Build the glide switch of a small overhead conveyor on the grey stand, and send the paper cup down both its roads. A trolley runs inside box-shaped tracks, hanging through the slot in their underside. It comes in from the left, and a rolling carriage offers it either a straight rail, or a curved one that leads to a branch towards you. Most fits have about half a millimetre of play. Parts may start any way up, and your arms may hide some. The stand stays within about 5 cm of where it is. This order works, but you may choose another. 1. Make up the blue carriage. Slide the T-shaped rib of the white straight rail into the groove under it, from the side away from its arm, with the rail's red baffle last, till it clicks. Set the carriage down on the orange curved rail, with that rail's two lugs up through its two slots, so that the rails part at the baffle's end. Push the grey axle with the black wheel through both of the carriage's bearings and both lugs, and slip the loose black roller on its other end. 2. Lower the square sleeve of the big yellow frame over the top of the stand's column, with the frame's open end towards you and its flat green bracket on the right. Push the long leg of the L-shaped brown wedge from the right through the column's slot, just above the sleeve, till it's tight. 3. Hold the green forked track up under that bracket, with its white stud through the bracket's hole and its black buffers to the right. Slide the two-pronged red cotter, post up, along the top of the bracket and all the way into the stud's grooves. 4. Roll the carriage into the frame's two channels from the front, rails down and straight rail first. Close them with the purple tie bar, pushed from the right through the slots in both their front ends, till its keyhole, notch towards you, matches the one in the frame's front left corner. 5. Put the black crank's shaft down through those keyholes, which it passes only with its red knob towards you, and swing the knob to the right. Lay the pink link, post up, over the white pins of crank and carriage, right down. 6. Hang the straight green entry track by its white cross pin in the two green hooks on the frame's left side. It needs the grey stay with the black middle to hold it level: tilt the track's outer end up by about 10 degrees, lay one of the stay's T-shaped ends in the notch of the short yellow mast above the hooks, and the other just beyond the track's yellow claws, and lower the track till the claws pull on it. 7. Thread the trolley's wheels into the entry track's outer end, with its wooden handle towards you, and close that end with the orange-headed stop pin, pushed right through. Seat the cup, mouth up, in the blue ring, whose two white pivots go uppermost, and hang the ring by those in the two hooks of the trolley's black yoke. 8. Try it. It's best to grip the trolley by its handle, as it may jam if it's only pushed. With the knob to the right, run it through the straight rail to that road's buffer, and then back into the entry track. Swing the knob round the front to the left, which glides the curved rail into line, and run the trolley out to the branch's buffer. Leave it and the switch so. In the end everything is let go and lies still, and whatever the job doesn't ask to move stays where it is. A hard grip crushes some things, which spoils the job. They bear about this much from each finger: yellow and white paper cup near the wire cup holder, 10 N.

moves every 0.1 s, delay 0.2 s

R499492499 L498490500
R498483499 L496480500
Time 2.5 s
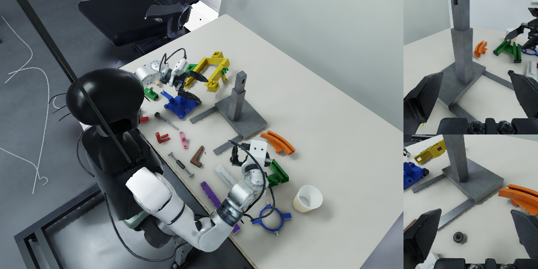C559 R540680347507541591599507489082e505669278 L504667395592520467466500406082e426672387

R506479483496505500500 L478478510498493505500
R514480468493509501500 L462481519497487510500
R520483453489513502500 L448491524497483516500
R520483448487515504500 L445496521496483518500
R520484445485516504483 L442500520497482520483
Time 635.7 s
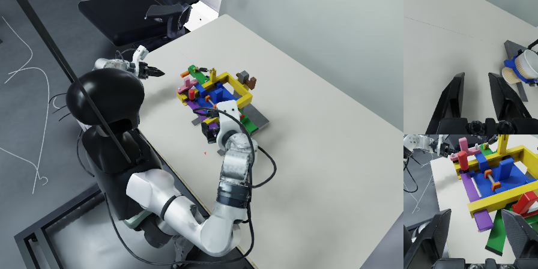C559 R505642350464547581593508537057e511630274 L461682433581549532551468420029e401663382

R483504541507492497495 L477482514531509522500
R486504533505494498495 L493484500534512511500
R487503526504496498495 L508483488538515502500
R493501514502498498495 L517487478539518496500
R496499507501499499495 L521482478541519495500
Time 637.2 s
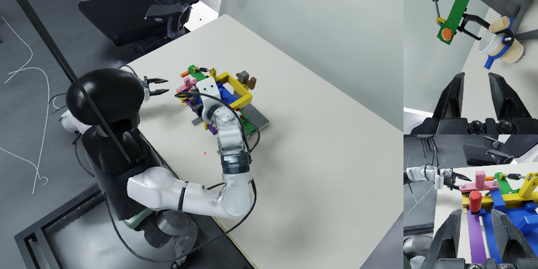C559 R497643368456539581587498548032e520637291 L473678408598505519503592461029e397673370

L510506477529514499500
L507507482523511500500
L502504493513505500500
L499501501506501500500
L497500505
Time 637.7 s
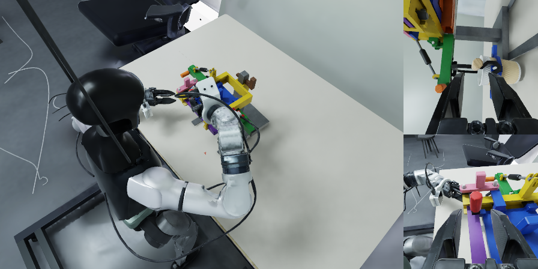C559 R497643368456539581587498549032e520637291 L479680397600499496501600499029e402676371

L497499506
L497498507
L497498507
L498499505
L499499503
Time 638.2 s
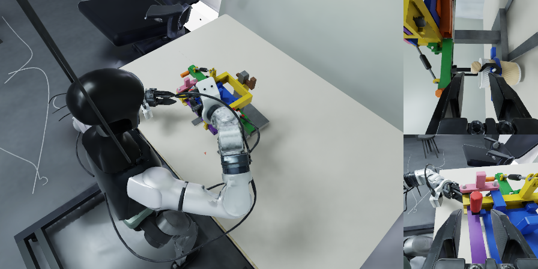C559 R497643368456539581587498549032e520637291 L478680397600499496501600500029e402676371

hold
hold
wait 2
L507500500
L512500501500499499500
L513501500
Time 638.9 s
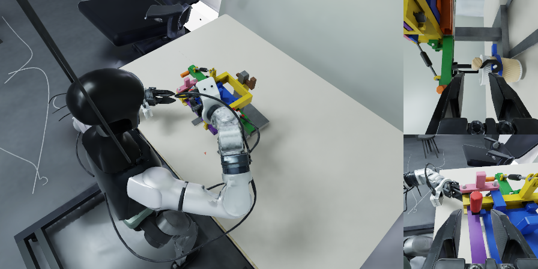C559 R497643368456539581587498549032e520637291 L478680398600499497501600500029e403676372

L511503499
L510502498
L510502497
L510501497
L509501497
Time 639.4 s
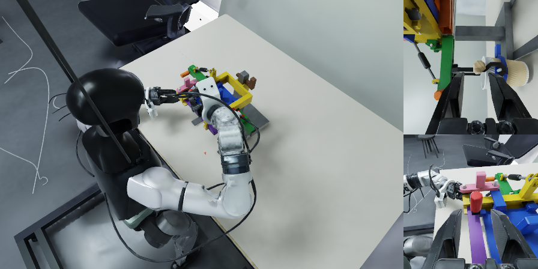C559 R497643368456539581587498549032e520637291 L483680398600498498502600500029e406678372

L509500497
L509500496
L506501497
L504501497
L502500497501502500495
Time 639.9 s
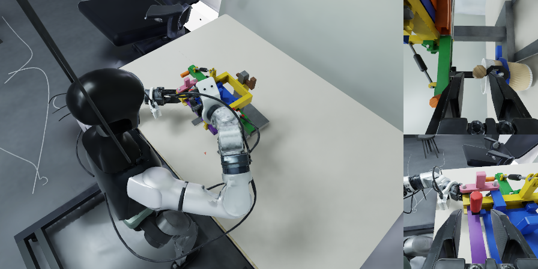C559 R497643368456539581587498549032e520637291 L486680398600498499502600500029e407679373

L502500497501501499495
L501500497500501500493
L501500498500501500493
L501500497500501500493
L501499498500501499493
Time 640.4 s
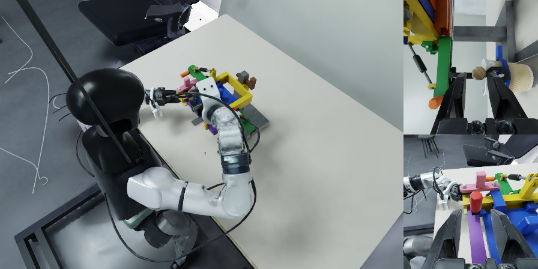C559 R497643368456539581587498549032e520637291 L486680398600498498502600501021e408679373

L501498499500500499493
L501499499500501500493
L500500500500500500494
L500500499500501500495
L500500500500500500495
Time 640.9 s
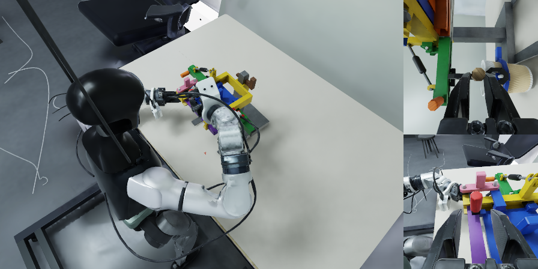C559 R497643368456539581587498549032e520637291 L487680398600498498502600500015e408679373

L500500500500500500506
hold
hold
hold
L502500498
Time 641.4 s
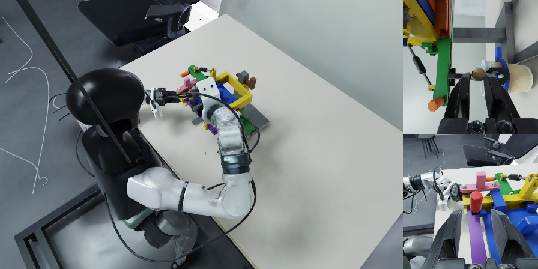C559 R497643368456539581587498549032e520637291 L487680398600498498502600500015e408679373

L504499496
L507500491
L509500487
L511500484
L511500483
L512500482
L513500481
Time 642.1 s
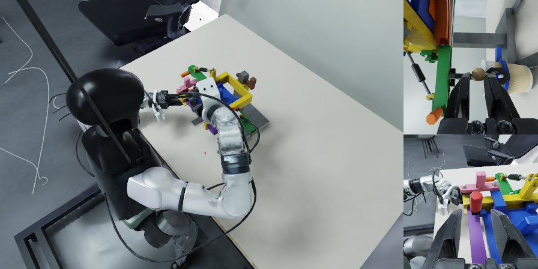C559 R497643368456539581587498549032e520637291 L490680393600497497503600499015e409681370

L509500486
L508500488
L507500488
L508500487
L507500489
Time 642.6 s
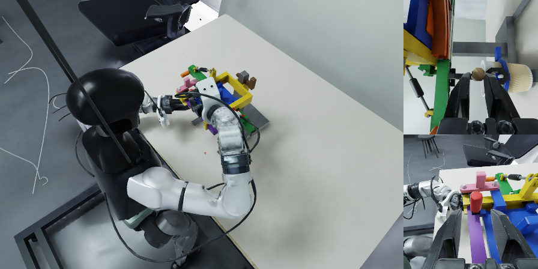C559 R497643368456539581587498549032e520637291 L494680388600497497503600499015e411684367

L506501490
L506500490
L505500491
L505500491
L505500491
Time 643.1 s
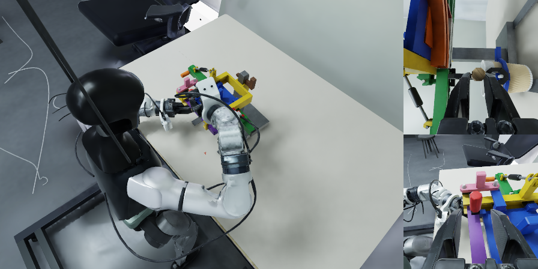C559 R497643368456539581587498549032e520637291 L497680384600497497503600500015e413685365

L504500493
L502500495
L501500496
L501500497
L501500497
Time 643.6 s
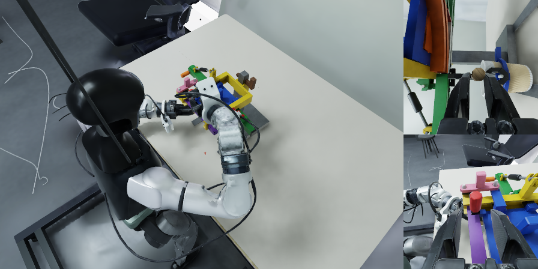C559 R497643368456539581587498549032e520637291 L498680383600498497502600500015e413686364

L501500497
L501500497
L501500498
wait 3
L502500496499501500500
L503500492
L507500488
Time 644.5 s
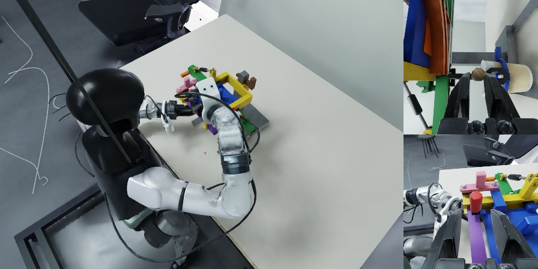C559 R497643368456539581587498549032e520637291 L498680382600498497502600500015e414686364

L510500485
L513501481
L514501479501501501500
L516500478
L516500477
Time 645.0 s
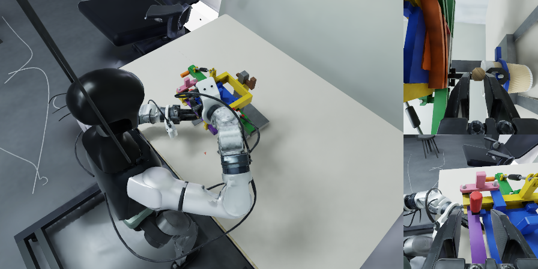C559 R497643368456539581587498549032e520637291 L502680376600498497502600499015e417688360

L516500476
L515500477
L516501476
L516500476
L516500476
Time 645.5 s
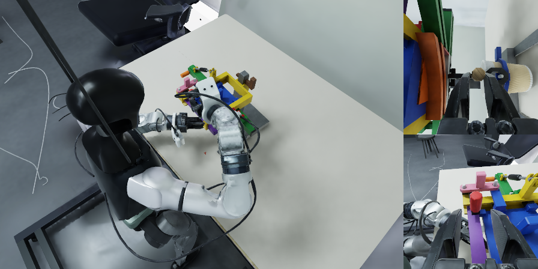C559 R497643368456539581587498549032e520637291 L509680367600498497502600500015e421690355

L516501476
L516501476500502500500
L517501474
L516501475
L515501477
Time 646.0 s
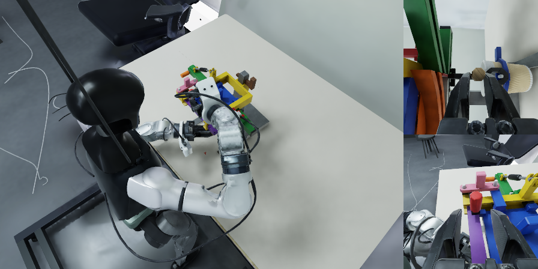C559 R497643368456539581587498549032e520637291 L515680359600499497501600500015e426690350

L512501480
Re500499500 L508501486e505500501
L507501488
Re500499500 L505501490e503500505
L506501488
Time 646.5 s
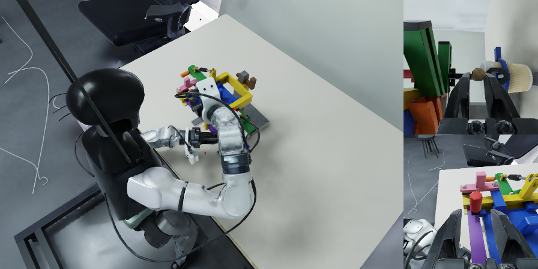C559 R496642368456539581587498549032e520637291 L519680353600499497501600501015e430690348

Re500499500 L505501490e503500504
L505501489
L506501489
L505501489
Re500500501 L504501492e503500502
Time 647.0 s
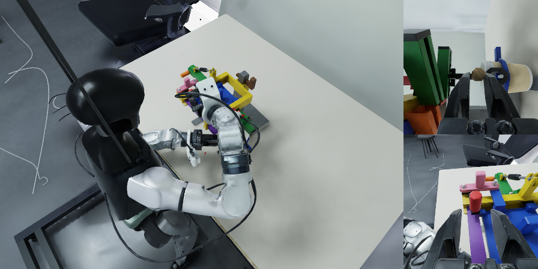C559 R497643368456539581587498548032e520637291 L521680351600499497501600500015e430690349

L504501492
Re500500501 L504501492e503500504
L505501490
L504501491
L503501492
